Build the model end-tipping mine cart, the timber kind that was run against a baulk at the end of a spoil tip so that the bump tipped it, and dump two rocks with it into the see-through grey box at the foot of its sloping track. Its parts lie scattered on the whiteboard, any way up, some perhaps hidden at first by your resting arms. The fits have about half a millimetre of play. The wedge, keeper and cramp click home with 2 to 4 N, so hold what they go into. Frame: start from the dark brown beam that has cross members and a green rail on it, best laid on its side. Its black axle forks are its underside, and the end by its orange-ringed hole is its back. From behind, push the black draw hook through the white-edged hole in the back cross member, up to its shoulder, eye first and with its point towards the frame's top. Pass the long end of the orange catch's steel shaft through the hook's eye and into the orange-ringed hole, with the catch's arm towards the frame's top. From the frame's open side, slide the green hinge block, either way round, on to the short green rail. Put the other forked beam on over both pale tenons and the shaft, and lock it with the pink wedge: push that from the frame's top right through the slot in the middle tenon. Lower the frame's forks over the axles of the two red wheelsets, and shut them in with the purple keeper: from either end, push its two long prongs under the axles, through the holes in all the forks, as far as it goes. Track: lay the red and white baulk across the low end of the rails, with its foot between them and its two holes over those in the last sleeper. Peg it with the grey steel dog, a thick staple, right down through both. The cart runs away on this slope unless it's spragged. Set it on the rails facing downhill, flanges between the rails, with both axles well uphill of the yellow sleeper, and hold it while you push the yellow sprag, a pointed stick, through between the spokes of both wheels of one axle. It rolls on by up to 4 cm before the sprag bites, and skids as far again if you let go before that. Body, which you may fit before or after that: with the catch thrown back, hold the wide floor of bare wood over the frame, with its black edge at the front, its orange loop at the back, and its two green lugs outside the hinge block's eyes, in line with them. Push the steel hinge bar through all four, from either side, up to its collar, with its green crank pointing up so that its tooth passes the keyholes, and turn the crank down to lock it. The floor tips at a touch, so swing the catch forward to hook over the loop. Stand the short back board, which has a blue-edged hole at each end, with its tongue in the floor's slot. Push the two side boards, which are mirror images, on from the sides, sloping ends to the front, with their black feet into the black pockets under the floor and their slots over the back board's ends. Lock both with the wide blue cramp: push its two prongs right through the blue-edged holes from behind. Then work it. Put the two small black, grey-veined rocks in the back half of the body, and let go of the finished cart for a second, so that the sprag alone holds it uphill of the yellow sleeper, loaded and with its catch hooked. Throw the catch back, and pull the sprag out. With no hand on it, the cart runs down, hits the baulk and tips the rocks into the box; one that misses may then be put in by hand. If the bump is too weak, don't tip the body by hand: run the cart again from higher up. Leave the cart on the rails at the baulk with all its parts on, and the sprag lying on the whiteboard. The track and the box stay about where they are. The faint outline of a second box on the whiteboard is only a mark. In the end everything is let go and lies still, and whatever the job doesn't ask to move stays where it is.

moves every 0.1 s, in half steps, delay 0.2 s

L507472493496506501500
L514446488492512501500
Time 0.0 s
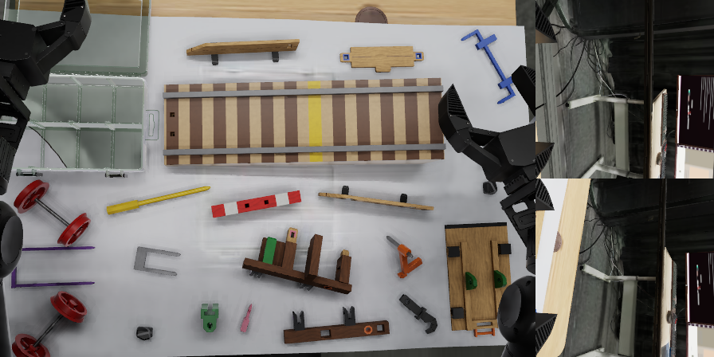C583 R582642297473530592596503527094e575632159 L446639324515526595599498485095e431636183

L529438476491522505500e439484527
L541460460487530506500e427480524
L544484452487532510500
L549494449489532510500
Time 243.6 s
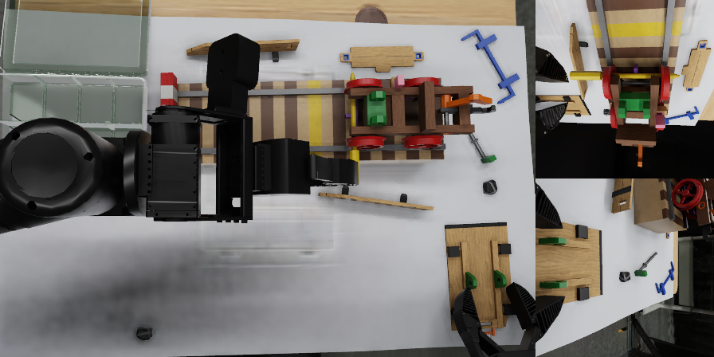C583 R598669223497550586600501503068e632573175 L537639260578562500562422500021e408596234

R501502504500498502460
R500500502500498500460
R502500500500500500460
R502500500500500500460
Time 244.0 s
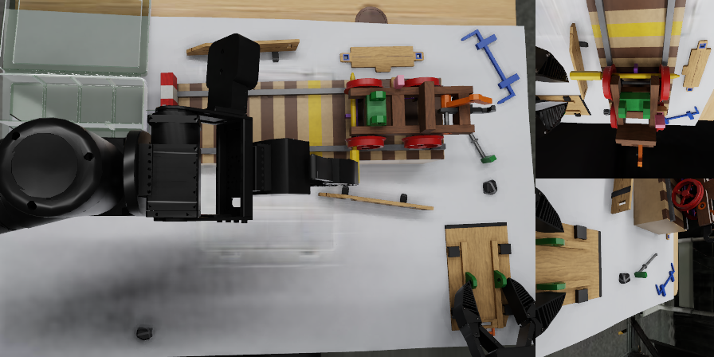C583 R598670224495550586600502504052e631573175 L537639260578562500562422500021e408596234

R502500500498500500460
R502500498498500500460
R502500498
hold
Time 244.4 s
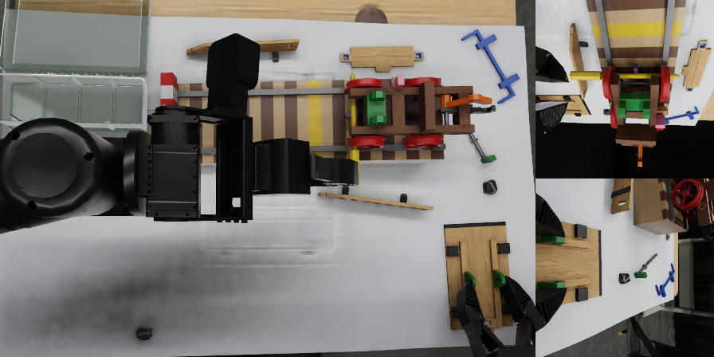C583 R598669224495551586600502504052e632572175 L537639260578562500562422500021e408596234

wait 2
R500488500 L480480499503500494500
R500472500 L459460498508502487500
R479460491506488499490 L445462497517502479500
R455456482510478499490 L442470492522504473500
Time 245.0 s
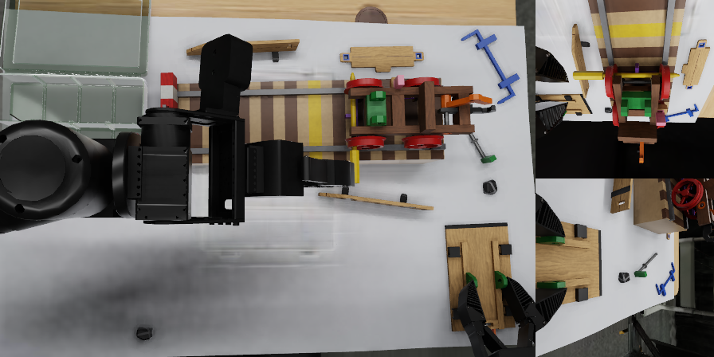C583 R599667223496552586600501504052e632570174 L533635260581559502559419497021e403595230

R445464479512472496490 L442486486521506475500
R440468478513470494490 L444492488521506477500
R462480485507480495490 L464496491514504484500
R461480493509480495490 L462500489516504488500
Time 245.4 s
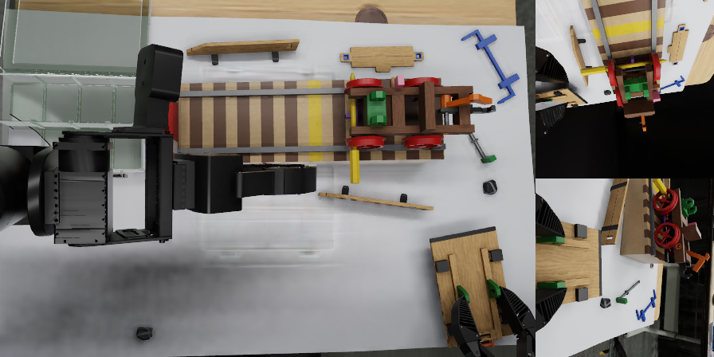C583 R587659219480544587597498524052e632567173 L522631259591542507542411480021e390592221

R441474494515472494490 L454494486524508483500
R457480498512482496490 L462502491514504488500
R458480500512482496490 L464504489517506490500e477500463
R439476498515474492490 L455500484526510486500
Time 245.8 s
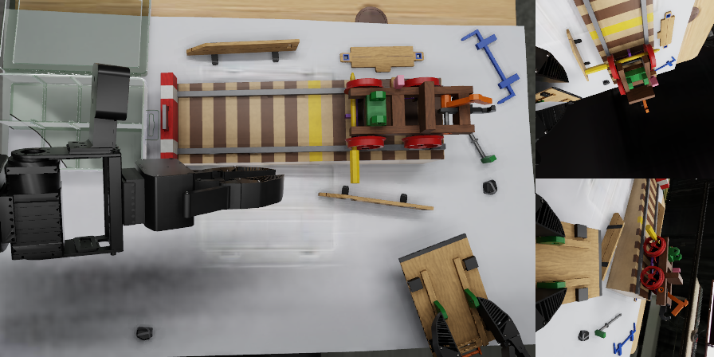C583 R577655217467538586592491539052e632566173 L513631256595531508532411466021e383590211

R456482502513482494490 L460506491517504492500
R454480504514482496490 L462506489515506492495
R440478504517476492490 L455504484525512489495
R452480507513482494490 L462510491517508494500
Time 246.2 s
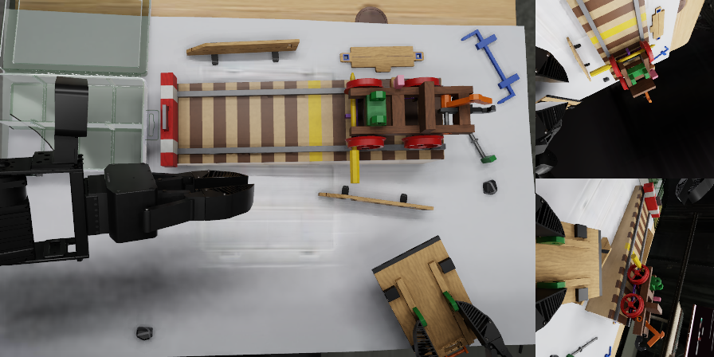C583 R568652217457533584585483550052e632565173 L506631254597523507523415453021e379589206

R453482509513482494490 L462514491516510496500
R439480508519476489490 L456512486524514495500
R451480509515482494490 L461516493518508498500
R451482513513484494490 L464516489516512498500
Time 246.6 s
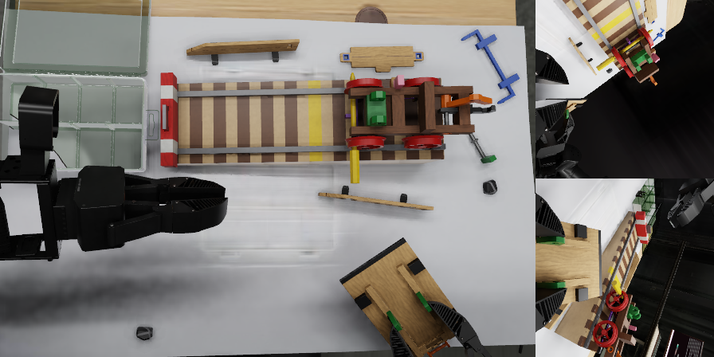C583 R557648217446527580575472560052e632565174 L497632251598517501514424437017e377587202

R437482513519478489490 L460516485522518497500
R449480513515484494490 L465516493516510498500
R450482517515484494490 L468518490514512498500
R436484519519480489490 L464520485518520500500
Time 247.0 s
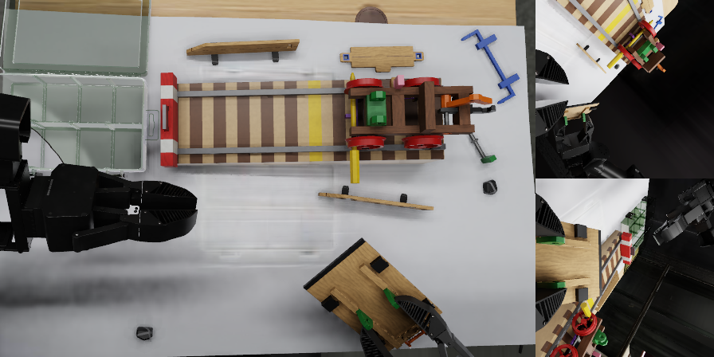C583 R547645219438522575565461565052e632566175 L490635249599516494506432427017e375586199

R446482520517484494490 L469518492516514500500
R446482522515484494490 L486508500506506501500
R439486525518480487490 L496504499
R445482524517484492490
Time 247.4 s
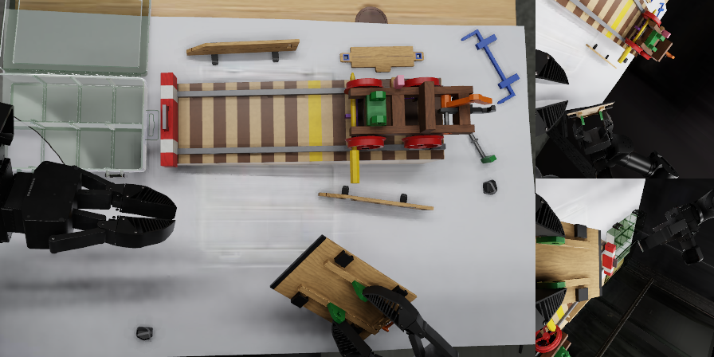C583 R536643222430520569553450568052e632568177 L485638247598516486499440420017e375586199

R445482528517484492490
R438486533519482489490
R444482532517484492490
R448486533515486492490
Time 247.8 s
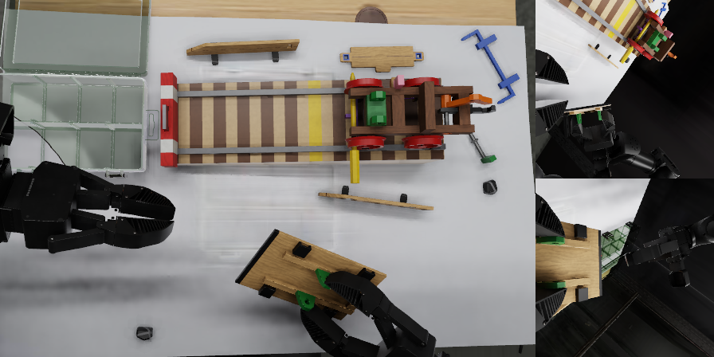C583 R524641228424518562540437567052e631572180 L485638247598517486499440420017e375586199

R450490535515486492490
R454488533515486494490
R463492525513490494490
R480494517508496497490e496516501
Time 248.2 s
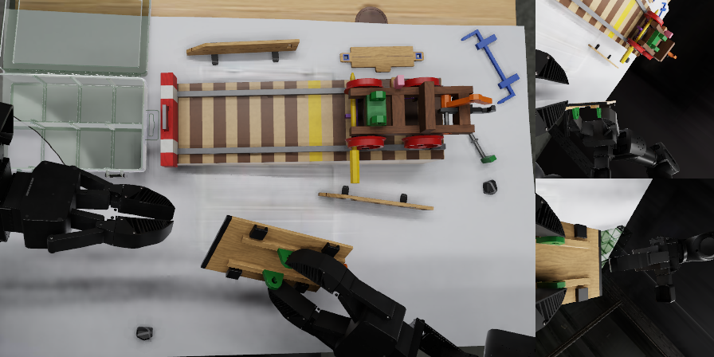C583 R514639234419517556529429564052e630577184 L485638247598517486499440420017e375586199

R484496512504496497490e497514496
R484498512504496497490
R484496514506496497490
R485500510504496497490
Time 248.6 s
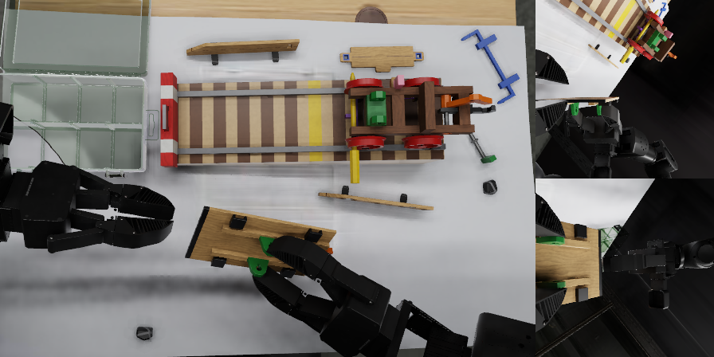C583 R510639237417516554525425561052e629581186 L485638247598517486499440420017e375586199

R487498512504496497490
R489498512
R490498514504498497490
R489500512504496497490
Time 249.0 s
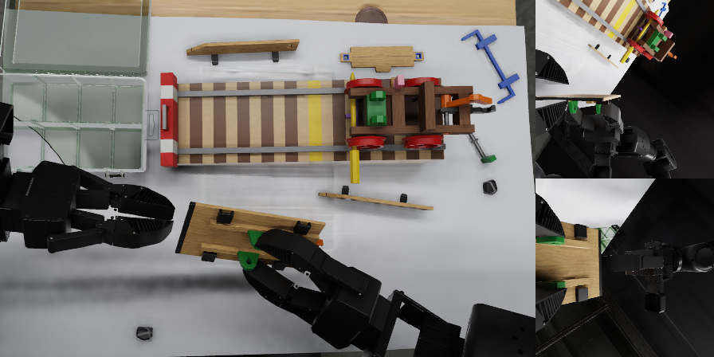C583 R508639239416517552523424561052e628583187 L485638247598517486499440420017e375586199

R493500509
R499500504
hold
hold
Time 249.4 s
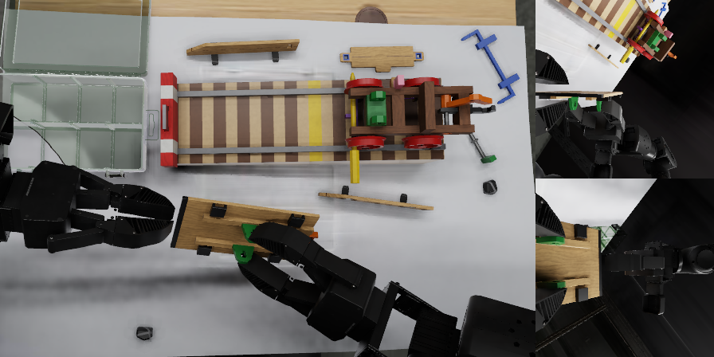C583 R506639240416517551521423560052e628584188 L485638247598517486499440420017e375586199

L514500496
L524500495502498500500
L525498491
L519500491
L517502494
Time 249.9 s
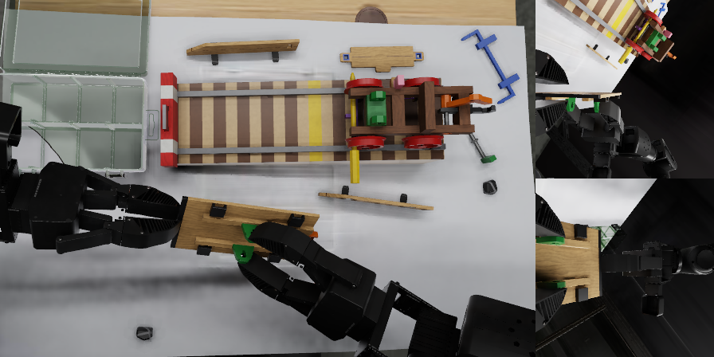C583 R506639240416517551521423560052e628584188 L488638246598517487499440420017e376587200

L518502496
L517502494
L513502494
L509502495
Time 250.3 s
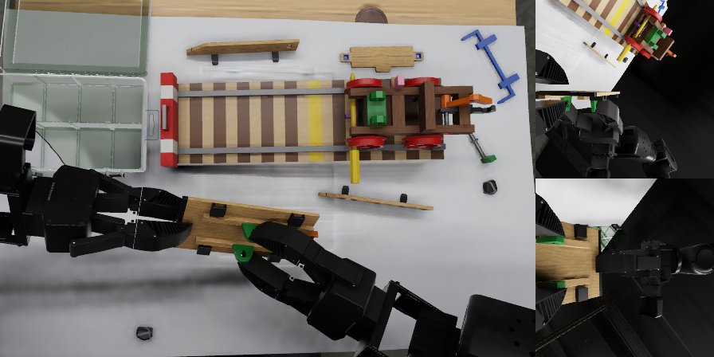C583 R506639240416517551521423560052e628584188 L491638246598517487499441420017e376588200

L508502497
L506502497500500500483
L504500497500500500483
L502500498500500500490
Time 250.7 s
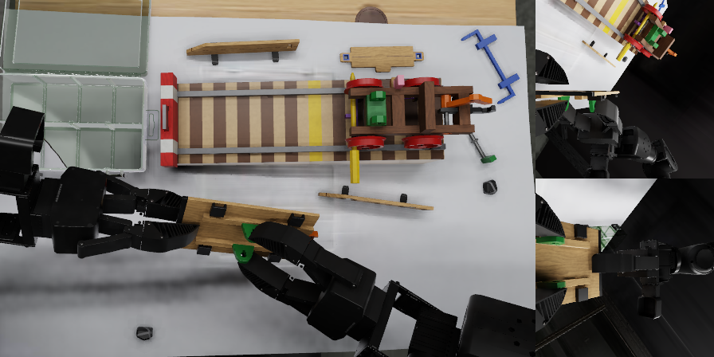C583 R506639240416517551521423560052e628584188 L492638245598517487499441420011e377588201

hold
hold
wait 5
R500500500500500500514
R500500500500500500510
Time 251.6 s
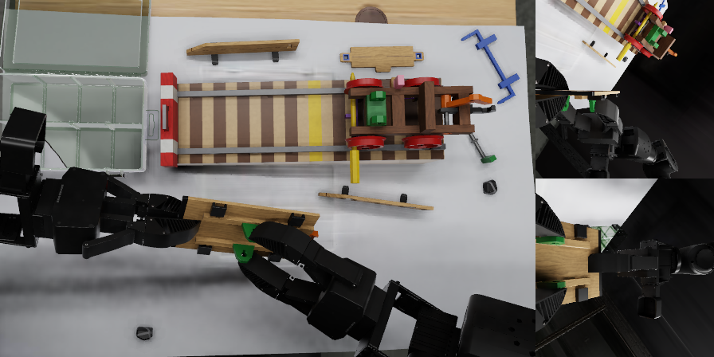C583 R506639240416517551521422560052e628584188 L492639245598517487499440420004e377589201

R500500500500500500508
hold
hold
hold
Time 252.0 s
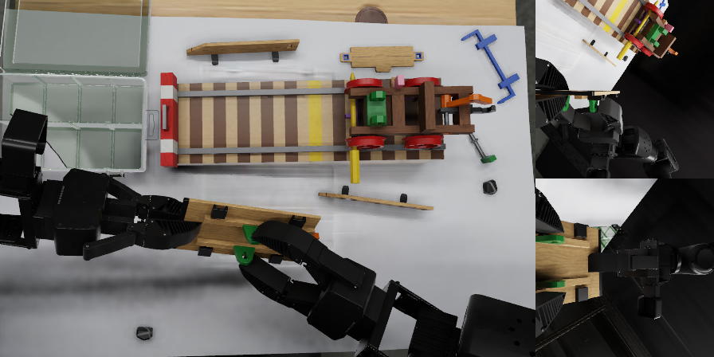C583 R506639240416517551521423560060e628583188 L493638245598517486499441420004e377589201

hold
R509498493
R520496487
R528496482
R527498478
R541488478496502501500
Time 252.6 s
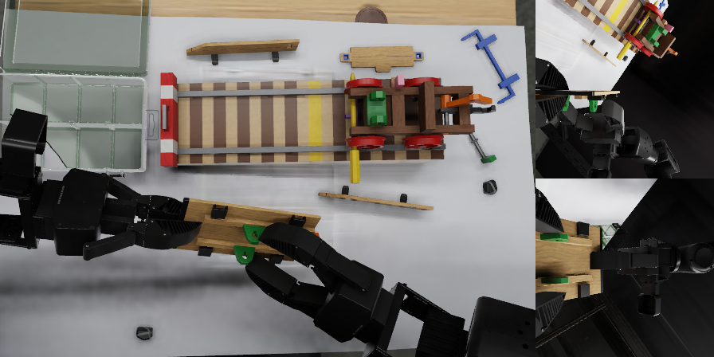C583 R510638239416516551521422559060e629579186 L493638245598517486499441420004e377589201

R558478478494502501500
R542484486
R546494494490504501500
R560494498482506504500
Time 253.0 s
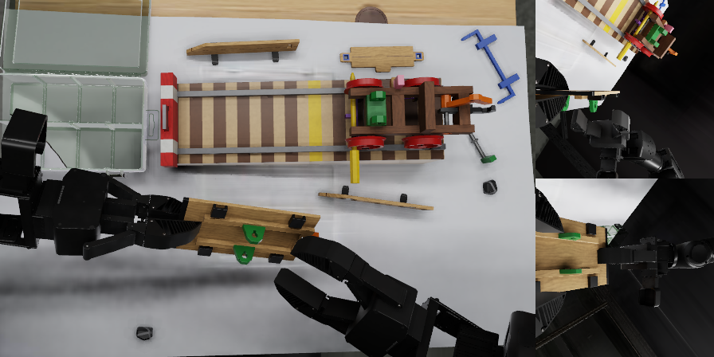C583 R519634236416517552521423561060e632570181 L493639245598517487499440420004e377589201

R575500504482506502500
R551500503490504499500
R551506507488506500500 L505482503502500500497
R564506507482508504500 L509464505506500499497
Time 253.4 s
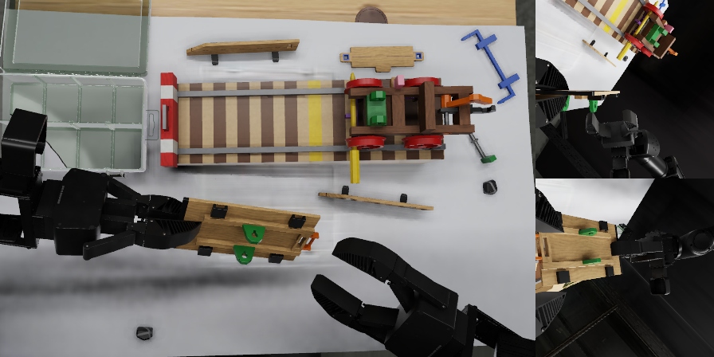C583 R530633236417521552526431568060e632561177 L493639245598517487499440420004e377588201

R578514511480510503500 L511450507510500497497
R553512507486506502500 L506466503506502497497
R551514507488506502488 L513474508514502496497
R564516509482510504488 L520472513521500493497
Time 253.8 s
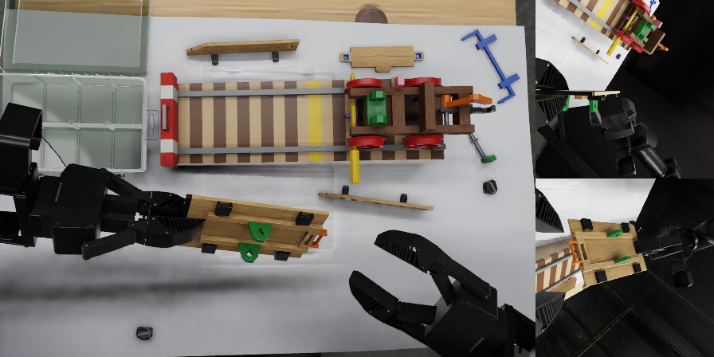C583 R542634237419524554532440574060e632556175 L494632246598516487498443418004e376587201

R577522514480512505490 L524464515523500491497
R551516507486508502500 L517478508515500494497
R551520507486508502490 L517484508515500494497
R562522508483510506490 L519484509519500493497
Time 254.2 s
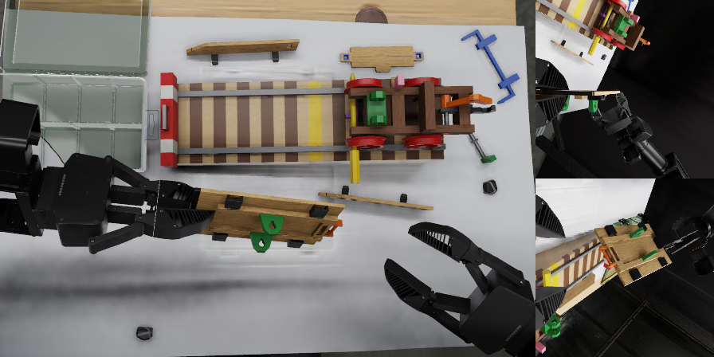C583 R553636240422527556539450577049e632555174 L498627249599513489496455411004e377588202

R574530512482514504492 L520484513523500493497
R549522505488510504500 L512490511516498496497
R549522505488510504491e500504512 L514492512516498496497
R560526508485512508491e500510514 L516490514522500495497
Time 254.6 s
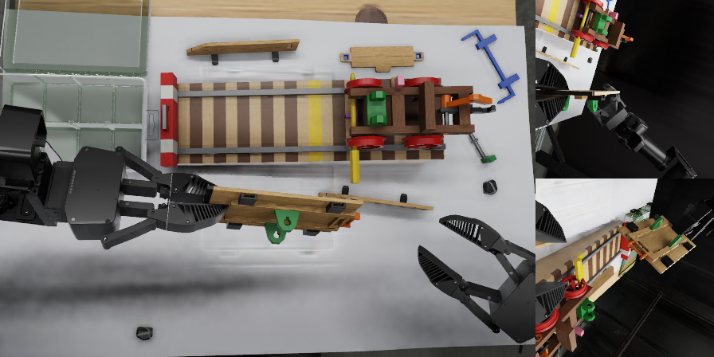C583 R566639243426529560548461578040e632556175 L501624251599510491495469405004e379590204

R570532513483514506493 L520488515523500493497
R547524506488510504500 L512494511514498496497
R545522508491510505490 L512496511514498496497
R556530512487514510490 L514494514522498495497
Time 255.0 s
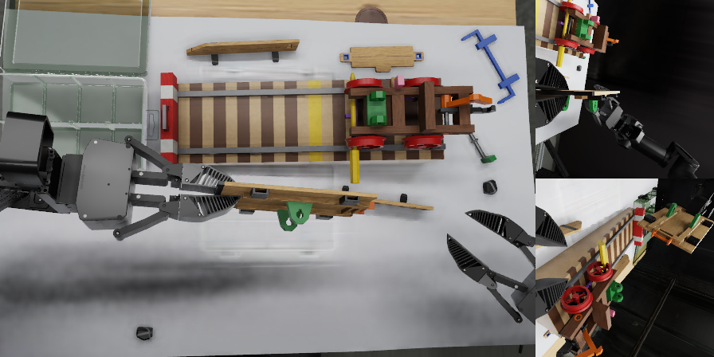C583 R576643246429531563555469577032e632558177 L504622254599508492494481402004e381593205

R568538513487518508493 L518492516524498495497
R545528504491512505500 L512496511516498496497
R543528506491512507500 L512496511516500496497e512520500
R555534515491516511500 L514496512520498495497
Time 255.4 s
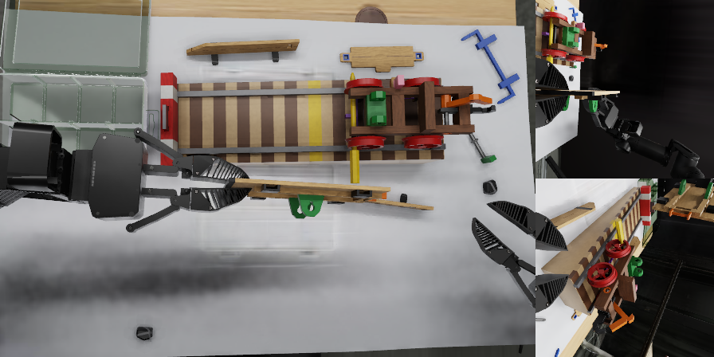C583 R587648249434531568565478573024e632563177 L507621256600506494495495400004e383595207

R562542514489518510500 L516492514524498495497
R541532504491512505500 L512498511516498496497
R538530511495512509500 L512496513516498496497
R545538520496518513500 L514498514522498497497
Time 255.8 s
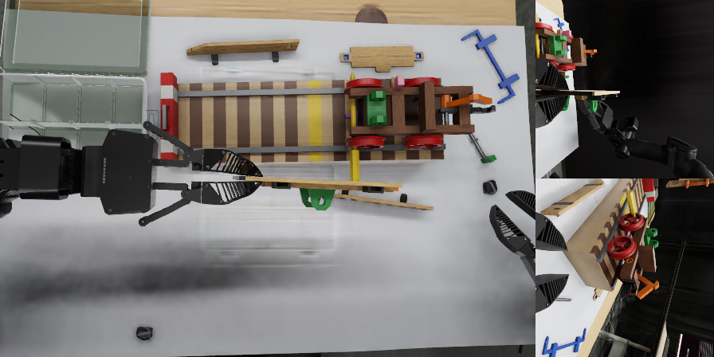C583 R597653253439530574574487566024e632570178 L510620258600504496495509401004e386599208

R549548519494518513500 L516494516524498495497
R532546530493514511500 L519496520529498494497
R516546540495512509500 L521498523536496495497
R504526528499506506500 L522498525538496495497
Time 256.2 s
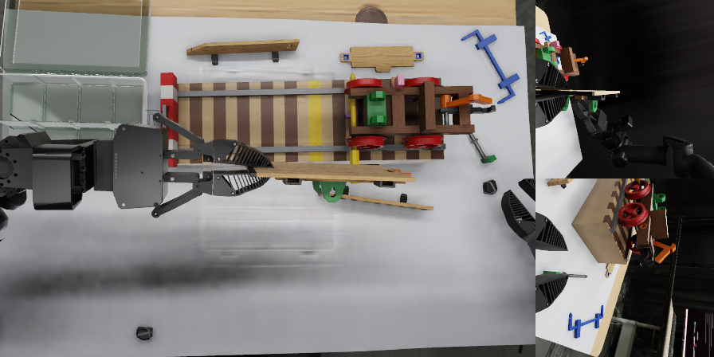C583 R606661259446527580582496557024e630578180 L513620261600501497497528404004e389602210

R501506510 L521498523538496495497
R504500499 L521498523538496495497
L519498524536496495497
L520500526536496495497e540528513
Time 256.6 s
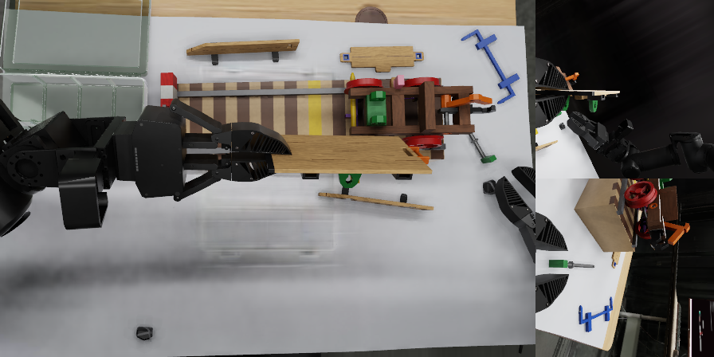C583 R606664262447526581584499555024e629583181 L518619266600499499500553415004e396607214

L519500524538498495497e542526512
L517502524537496493497
L518504526536496495497
L518504526536496497497
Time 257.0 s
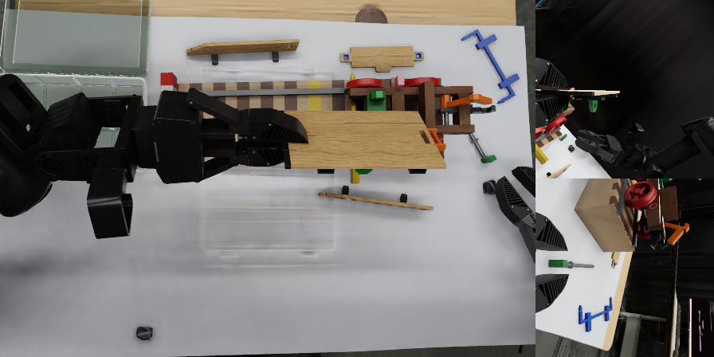C583 R606664262447526581584499555024e629583181 L522620270600495500504575433004e403611217

L516500526538496495497
L515502524538496495497
L515506524538496497497
L515504524538496495497
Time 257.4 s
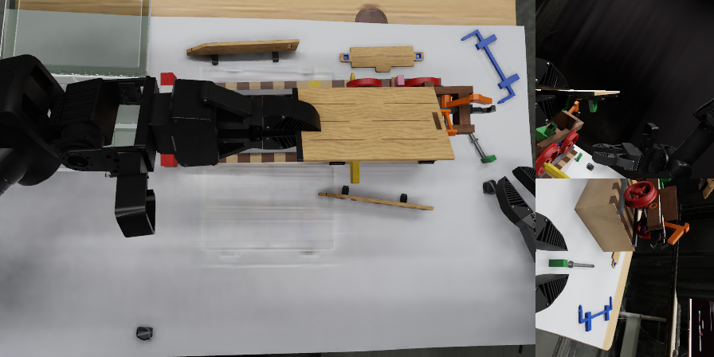C583 R606664262448526581584499555024e629583181 L526622274600493501507590456004e411613221

L513506524538496495497
L513510522538496497497
L513512522534496497497
L508504515522498497497
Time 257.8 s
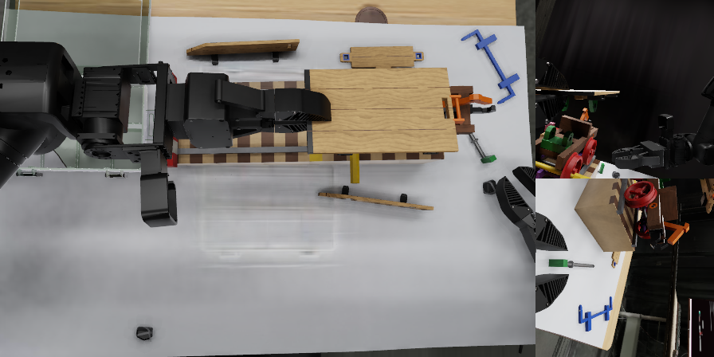C583 R606664262448526581584499555024e629583181 L529625278600490501510598483004e417613225

L505506509512500496497
L503512508508500499497
L505514505506500499497
L503512504506500499497
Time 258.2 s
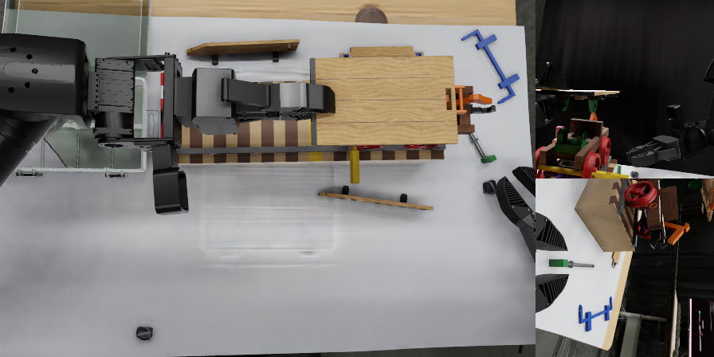C583 R606664262448526581584499555024e629583181 L531627280599489500511599495004e420613227

L505514503506500499497
L505514505508498499497
L505512503506498499497
L502504500
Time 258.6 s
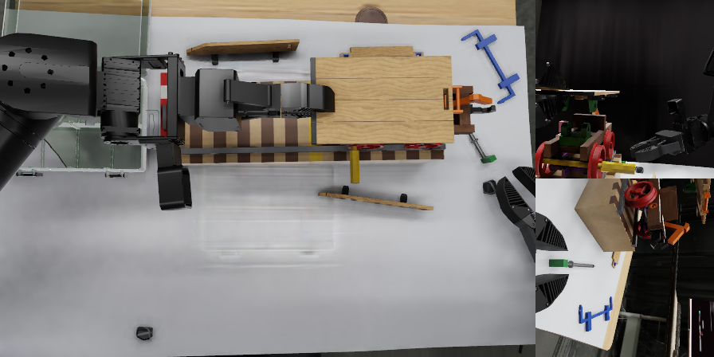C583 R606664262448526581584499555024e629583181 L531629281599488500512599500004e422613227

hold
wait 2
L500502500496502501497
L500504502490502499497
L501506506488500500497
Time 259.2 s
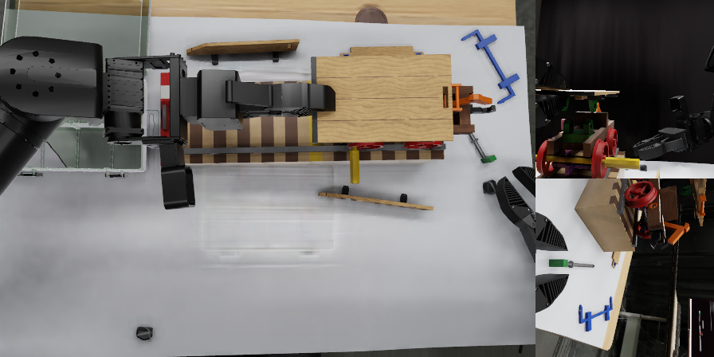C583 R606664262448526581584499555024e629583181 L532630281599488500512599500004e423613228

L501508506488500500497
L501510504492502501497
L502512502
L500504502
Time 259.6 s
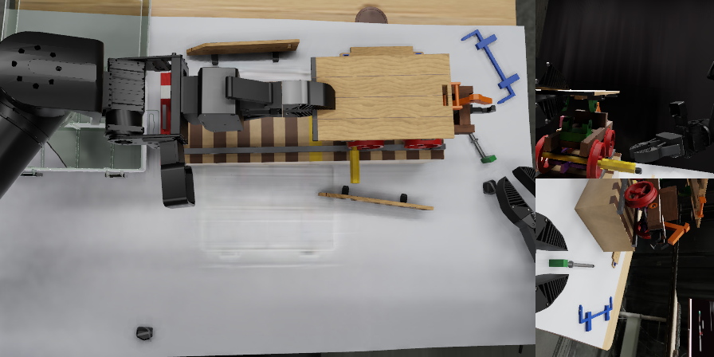C583 R606664262448526581584499555024e629583181 L532632282599488500512599492004e424613229

hold
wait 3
L498500502
L500504502
L502508500
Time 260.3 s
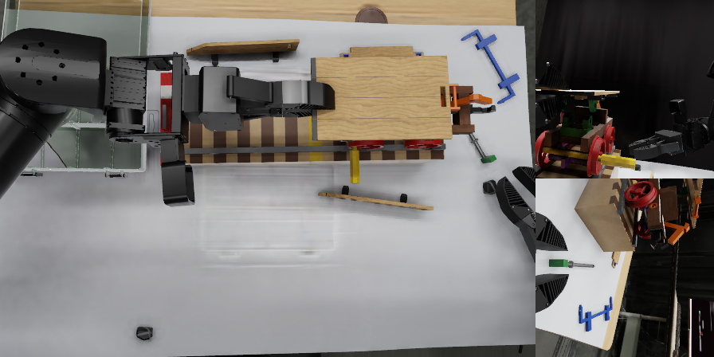C583 R606664262448526581584499555024e629583181 L532632282599488500512599492004e425612229

L501508496502500500497
L501506496504498499497
L501504496506498499497
L501504496506500499497
